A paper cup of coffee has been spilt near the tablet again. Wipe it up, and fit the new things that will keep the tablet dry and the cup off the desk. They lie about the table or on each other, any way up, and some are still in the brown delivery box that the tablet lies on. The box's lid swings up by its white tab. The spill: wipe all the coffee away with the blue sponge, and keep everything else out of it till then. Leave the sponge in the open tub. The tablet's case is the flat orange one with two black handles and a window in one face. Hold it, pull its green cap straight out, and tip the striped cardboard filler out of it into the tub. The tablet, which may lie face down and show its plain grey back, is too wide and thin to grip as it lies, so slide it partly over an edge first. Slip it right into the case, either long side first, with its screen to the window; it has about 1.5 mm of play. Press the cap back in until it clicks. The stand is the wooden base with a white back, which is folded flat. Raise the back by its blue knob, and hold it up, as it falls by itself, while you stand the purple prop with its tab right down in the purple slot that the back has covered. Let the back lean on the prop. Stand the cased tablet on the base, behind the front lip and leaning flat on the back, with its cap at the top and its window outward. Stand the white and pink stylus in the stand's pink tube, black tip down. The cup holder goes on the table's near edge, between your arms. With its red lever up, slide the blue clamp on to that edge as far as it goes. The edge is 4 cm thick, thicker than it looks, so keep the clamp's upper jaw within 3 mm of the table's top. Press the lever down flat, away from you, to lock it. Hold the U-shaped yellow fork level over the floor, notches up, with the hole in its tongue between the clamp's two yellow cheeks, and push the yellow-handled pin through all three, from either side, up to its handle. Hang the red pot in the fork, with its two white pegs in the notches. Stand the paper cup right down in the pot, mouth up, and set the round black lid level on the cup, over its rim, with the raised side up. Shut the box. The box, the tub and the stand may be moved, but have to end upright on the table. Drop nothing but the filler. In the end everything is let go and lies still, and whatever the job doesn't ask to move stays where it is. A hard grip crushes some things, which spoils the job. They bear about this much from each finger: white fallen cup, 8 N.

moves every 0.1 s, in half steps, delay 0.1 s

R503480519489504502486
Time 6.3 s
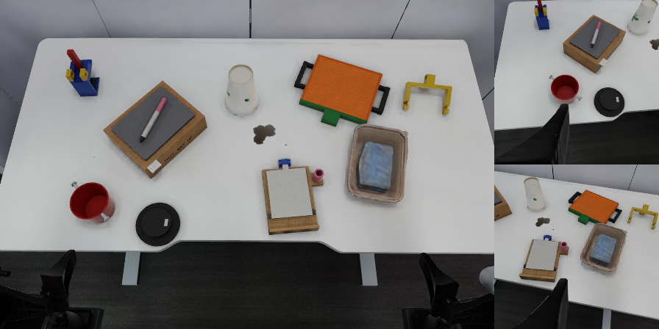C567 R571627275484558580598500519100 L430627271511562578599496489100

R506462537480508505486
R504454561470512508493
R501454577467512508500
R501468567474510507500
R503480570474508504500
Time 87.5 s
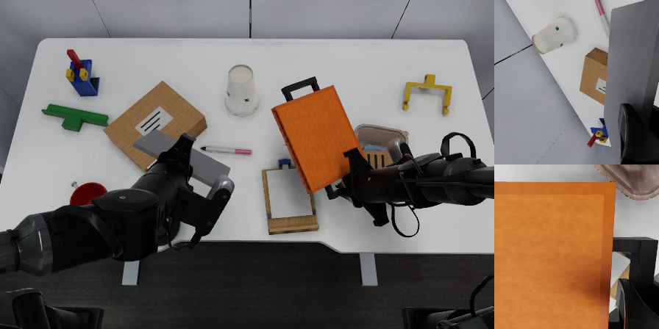C567 R543683311468591526539538416011 L469643310508580559450555433007

R405502483478462541490 L521460452510550496493
R407500484479464543490 L521460452510550496493
R408500481479462543490 L520460450513550496493
R408498478481462541490 L521460452514548495493
R432494483487472530490 L515472465510534496493
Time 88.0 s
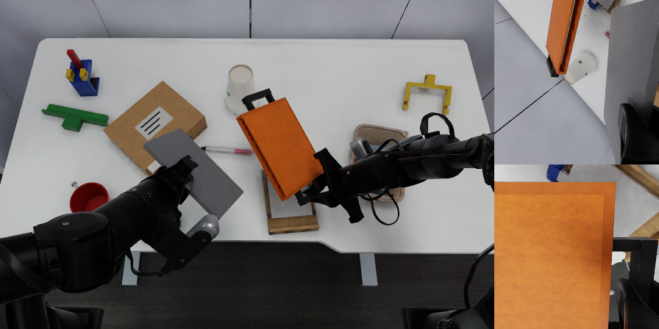C567 R527684308443582504547536419011 L473635301530576557432560457007

R437492484488472529490 L513478472510528496493
R439492482488472529490 L511482474510526496493
R439494482488472529490 L513482472510526496493
R451492482492478524490 L511486479507520496493
R460490485495480521490 L507498493504514499493
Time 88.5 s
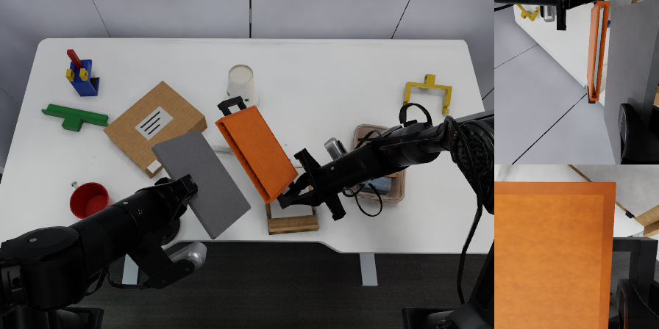C567 R518684306431572489551536422011 L475632296543572555427563474007

R464490487496482520490 L505508503503508500493
R465490488496482520490 L505512509
R467490487496484517490 L504514510
R468490486496484517490 L504514510503502503493
R472490487498486515490 L502510509
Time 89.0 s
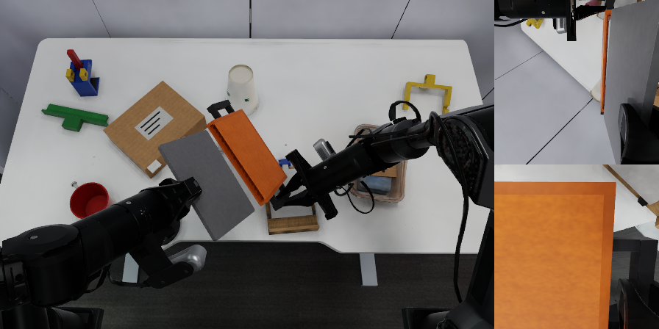C567 R514684306428567482553537424011 L477633297545571554426564478007

R481488493498492513490 L503500506
R486488496498496510490 L503492503503500497493
R487488498498496510490 L501492501
R486488496498496510490 L501492501
R485488495499494511490 L501492501
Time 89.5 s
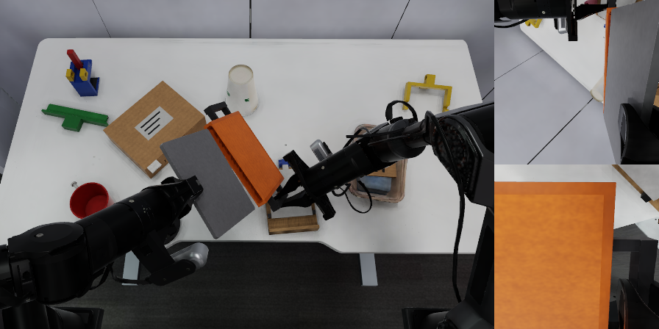C567 R513685305427566481554537424011 L477634298545571554426563479007

R485488495501494510490 L503494500
R485488495501494510490 L503494500
R485488495501494510490 L503494500
R486488496501494510490 L500494500
R485488495501494510490 L500494500
R488488495500496508490 L500494500
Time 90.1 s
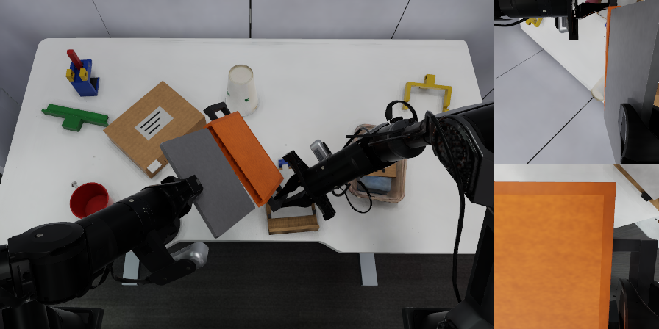C567 R513684305427566480554538425011 L477634298545571555426564478007

R489490497500496508490 L500494500
R487490498500496508490 L500496500
R487490498500496508490 L500494500
R489490497500496508490 L500494500
R489490497500496508490 L500494500
R487492498500496508490 L500494500
R489492499498496507490 L500494500
R489492499500498506490 L500496500
R489492497498498507490 L500494500
R490492495498496507490 L500496500
